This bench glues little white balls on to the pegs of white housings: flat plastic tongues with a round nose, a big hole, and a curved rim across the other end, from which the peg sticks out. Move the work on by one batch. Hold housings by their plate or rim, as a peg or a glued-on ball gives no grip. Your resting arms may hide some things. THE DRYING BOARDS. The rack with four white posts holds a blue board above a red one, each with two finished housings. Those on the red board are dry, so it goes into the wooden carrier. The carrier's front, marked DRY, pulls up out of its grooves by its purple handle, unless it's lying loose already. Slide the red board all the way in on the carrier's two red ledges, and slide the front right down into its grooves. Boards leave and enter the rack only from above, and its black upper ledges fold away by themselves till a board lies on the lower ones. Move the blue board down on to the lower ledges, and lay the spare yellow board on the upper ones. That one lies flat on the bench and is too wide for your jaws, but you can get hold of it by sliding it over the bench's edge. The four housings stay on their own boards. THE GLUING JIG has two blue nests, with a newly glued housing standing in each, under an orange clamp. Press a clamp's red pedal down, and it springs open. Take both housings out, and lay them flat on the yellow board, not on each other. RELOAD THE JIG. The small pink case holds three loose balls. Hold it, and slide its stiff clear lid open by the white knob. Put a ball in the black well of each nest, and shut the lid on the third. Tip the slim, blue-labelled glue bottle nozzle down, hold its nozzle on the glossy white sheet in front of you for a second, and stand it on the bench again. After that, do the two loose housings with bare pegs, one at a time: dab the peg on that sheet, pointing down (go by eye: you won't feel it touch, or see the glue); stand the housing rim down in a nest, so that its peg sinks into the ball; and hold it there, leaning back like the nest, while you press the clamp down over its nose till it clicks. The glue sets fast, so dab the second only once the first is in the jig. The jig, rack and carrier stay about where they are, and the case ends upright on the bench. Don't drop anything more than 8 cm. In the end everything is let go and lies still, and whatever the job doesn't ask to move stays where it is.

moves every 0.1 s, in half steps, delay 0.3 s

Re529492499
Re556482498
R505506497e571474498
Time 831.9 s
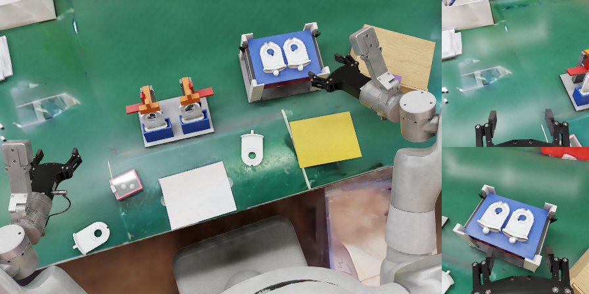C577 R558713349453558567581499558071e594707232 L409716297495560580600500505071e456708189

R505506497e573470499
R505506497e572466502
R505508497e569462504
R505508497e567460505
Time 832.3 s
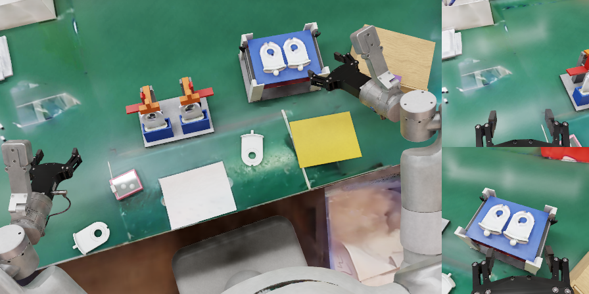C577 R558712349453557567582500558071e603704232 L409716297495560580600500505071e456708189

R505508497e562456506
R503506497e561452510
R503506497e559450511
R505508497e555448512
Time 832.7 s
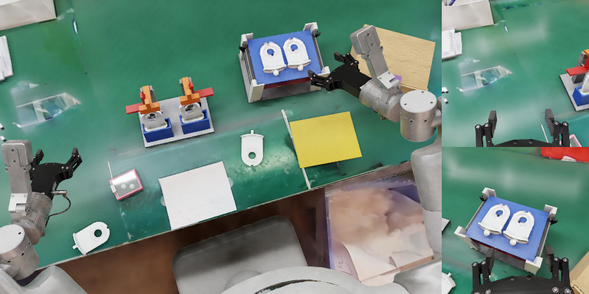C577 R558712349453557567582500558071e616696233 L409716297495560580600500505071e456708189

R505508497e552444514
R505508497e549442517
R505506497e545440518
R505506497e535448517
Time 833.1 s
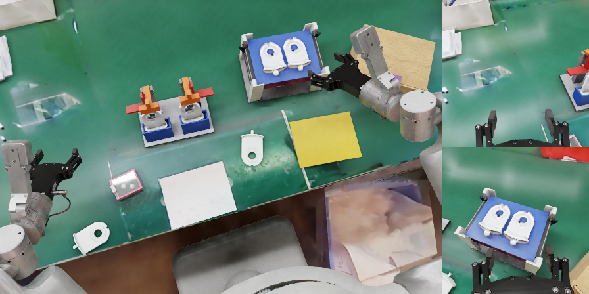C577 R558712349453557567582500558071e627687235 L409716297495560580600500505071e456708189

R505506497
R502506499
R501504498
hold
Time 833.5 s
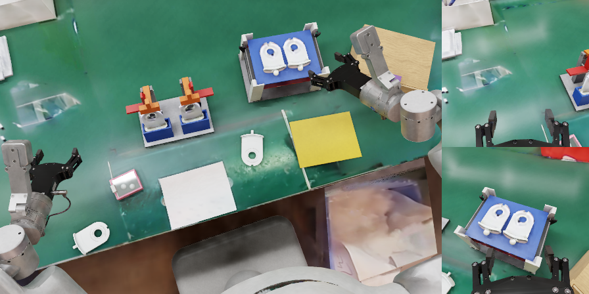C577 R558712349453558567582499558071e634677238 L409716297495560580600500505071e456708189

hold
hold
R522512495510512501481
R544520489522524504481
R552536475523530506487
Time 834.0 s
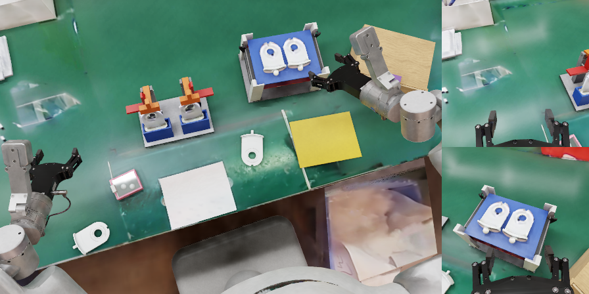C577 R558713349453558567581499558071e635677237 L409716297495560580600500505071e456708189

R555540473521530506500
R554538475521530506500
R554538477521530506500
R554540475521530506500
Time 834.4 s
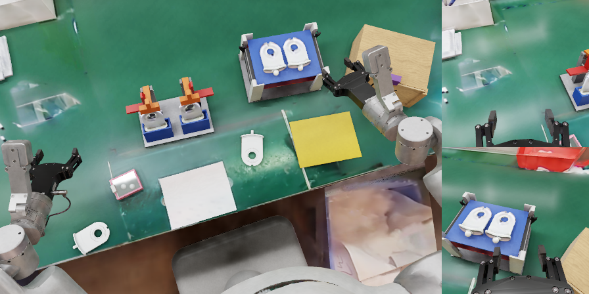C577 R565714349463547580589493546053e633679228 L409716297495560580600500505071e456708189

R554538477521530506500
R554538477523530506500
R553536479523530506500
R553538479523530506500
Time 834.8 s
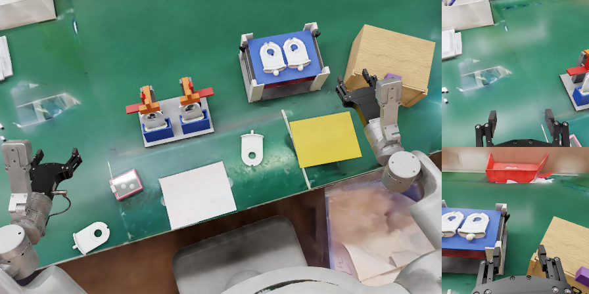C577 R578720345482527595597489521053e627685213 L409716297495560580600500505071e456708189

R552532483523528506500
R529522491514516504500
R524518494512516503500
R529512493516518502500
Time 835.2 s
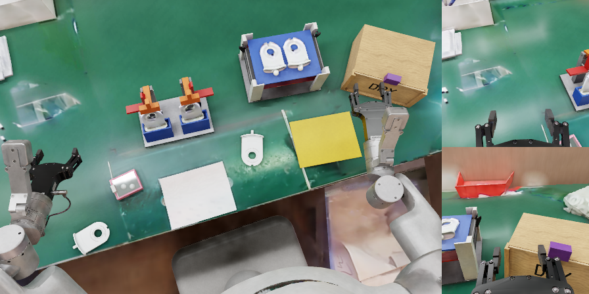C577 R588725341500511599600490501053e619690206 L409716297495560580600500505071e456708189

R527520491515518504500
R516512496510510503500
R511510497506508502500
R513506497508510502500
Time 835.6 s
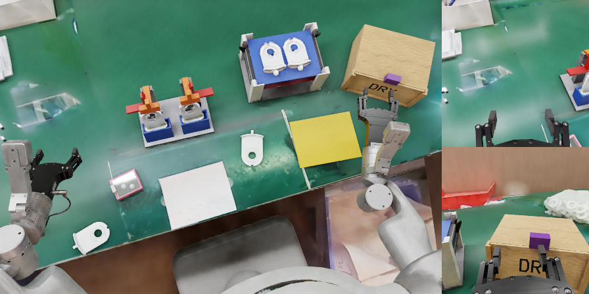C577 R596729339514498599599494485053e611695205 L409716297495560580600500505071e456708189

R513508497508510502500
R509506498508506502500
R509506498506506502500
R509506498506506502500
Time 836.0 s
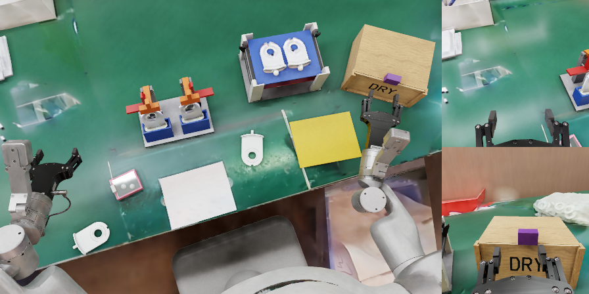C577 R600730338522493597597496478053e607698206 L409716297495560580600500505071e456708189

R509504498506506502500
R509504498506506502500
R506502500
hold
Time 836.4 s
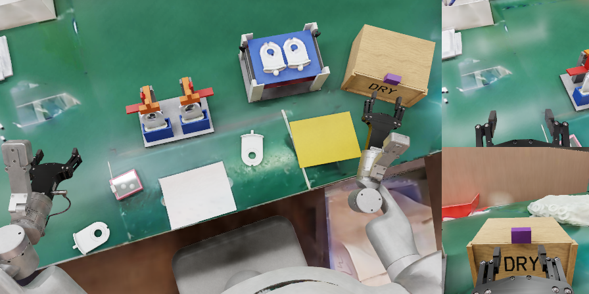C577 R602732337526489596597498474053e604699207 L409716297495560580600500505071e456708189

hold
hold
hold
hold
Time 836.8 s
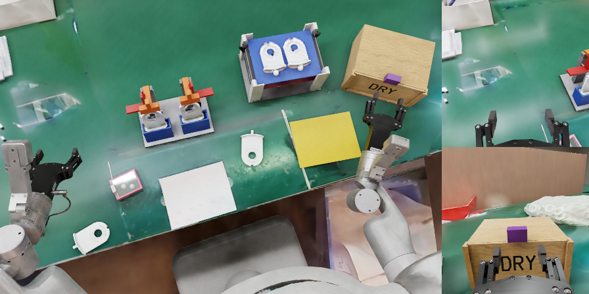C577 R603732337528487595596499472053e603700207 L409716297495560580600500505071e456708189

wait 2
R503498519
R507496535498502499500
R510494540
R508494533
R507496527
R509496521
R508496517
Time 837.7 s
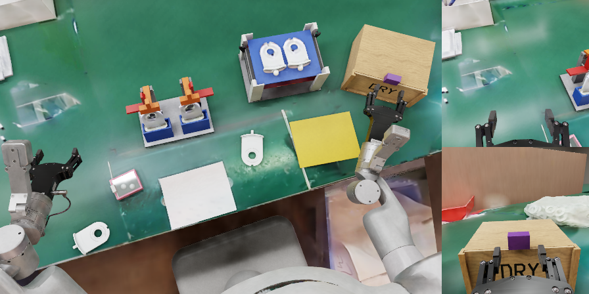C577 R604732342529488595596499471053e603702211 L409716297495560580600500505071e456708189

R507498514
R505498514
R505498514
R505498514
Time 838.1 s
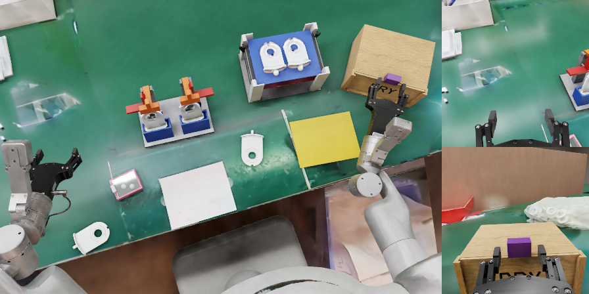C577 R605731346529488595596499471053e603702214 L409716297495560580600500505071e456708189

R505498512
R502498507
R501500502
hold
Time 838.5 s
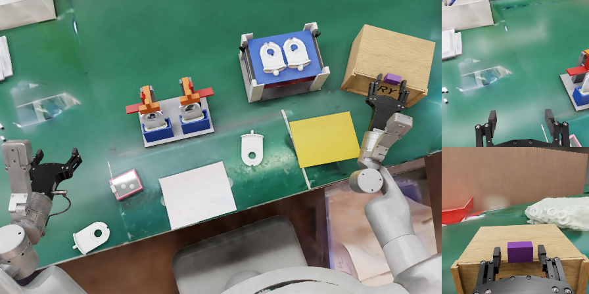C577 R606731348529488595596499471053e603703216 L409716297495560580600500505071e456708189

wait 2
R502500501499500502460
R502500501499500502460
R500498500500500500460
R500500500500500500467
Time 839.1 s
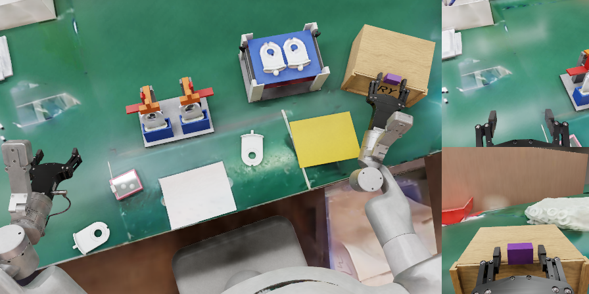C577 R606731349529488595596499471053e603703217 L409716297495560580600500505071e456708189

R500500500500500500467
R500498500500500500467
hold
hold
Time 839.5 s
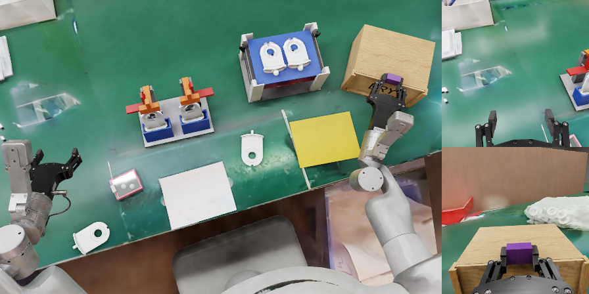C577 R606731349529488595596499471034e603702216 L409716297495560580600500505071e456708189

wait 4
R501466498
R501430498
R501410498
R502412499
R503412497
R502412494498498499490
R512456478483496502490
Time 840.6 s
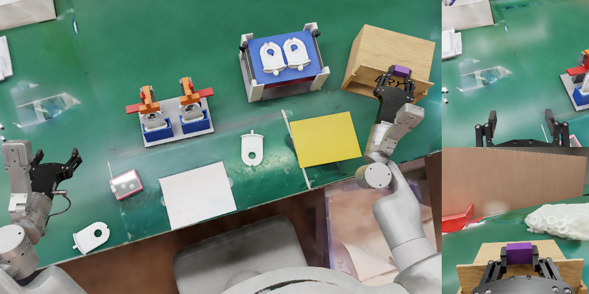C577 R606717349529488595596499471034e607700213 L409716297495560580600500505071e456708189

R524498463470494503490
R530526456462492502490
R529530460462492502490
R528532466462492502490
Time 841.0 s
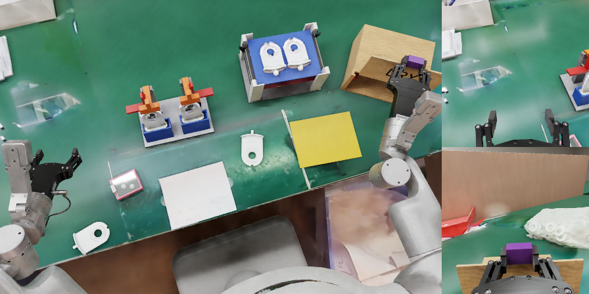C577 R607705348528493596596499472034e612696209 L409716297495560580600500505071e456708189

R527534468462492502490
R526534472462494502490
R526536474462494502490
R524534479462492502490
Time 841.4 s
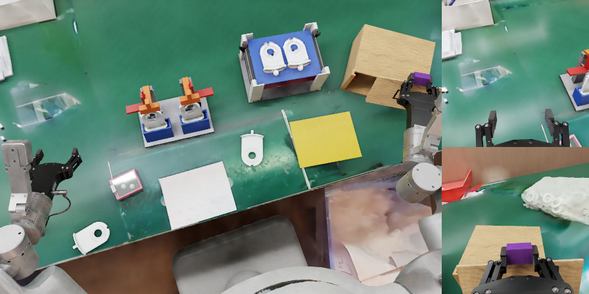C577 R614712340522524595598495479034e621685201 L409716297495560580600500505071e456708189

R525536482462492502490
R524538486462492502490
R526540488462494502490
R524540494464494503490
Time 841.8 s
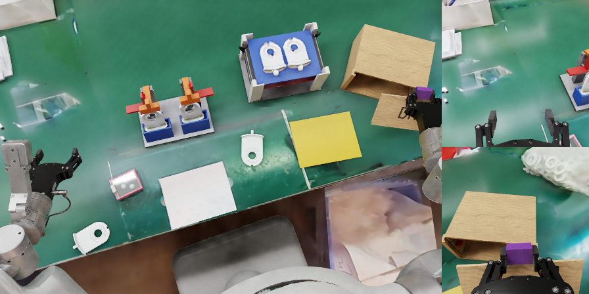C577 R618720335517548586599493484034e626680200 L409716297495560580600500505071e456708189

R521538499464492503490
R520540501464492505490
R521540506464494505490
R521544508464494503490
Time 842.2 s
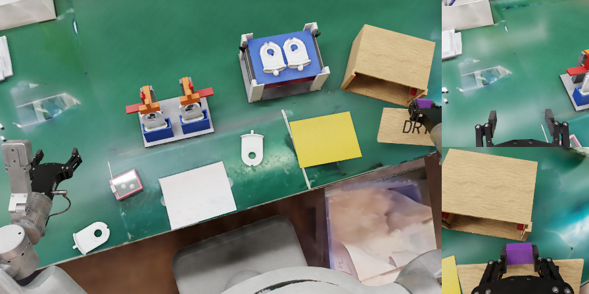C577 R622730331510573567599493493034e632676208 L409716297495560580600500505071e456708189

R518544511464492503490e542442592
R515548512464492505490e542422606
R523546514465492499490
R517528513478496498490
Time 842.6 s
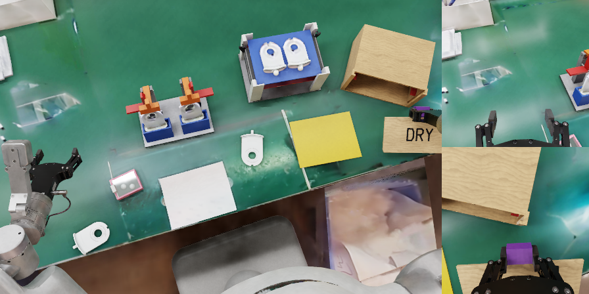C577 R626739330505587548600495498034e636674220 L409716297495560580600500505071e456708189

R509518519488498499490e507448566
R503526513487498501490e503448565
R516524510486496496490
R508512519492498500490
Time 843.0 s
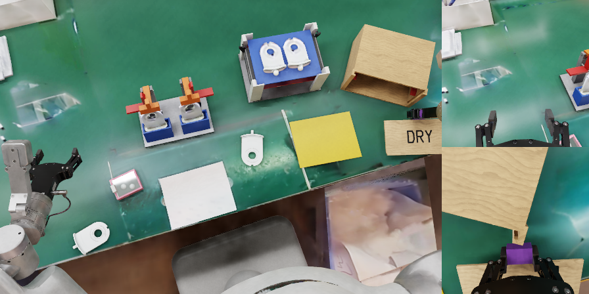C577 R627749331500597526600499503034e642662239 L409716297495560580600500505071e456708189

R502510517
R497512512e498490516
R497514503e500484515
R505508503
